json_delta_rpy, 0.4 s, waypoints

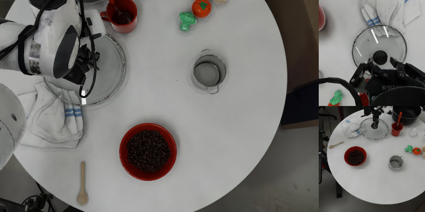R 640 89 70, -12 2 -99, 9 100 1, 64. Camera 478 -192 979, 12 3 -99, 30 -95 1

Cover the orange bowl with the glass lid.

{"arm": {"position": {"x": 5.7, "y": -0.1, "z": -9.4}, "rotation": {"roll": 0.0, "pitch": -1.6, "yaw": -0.1}}}
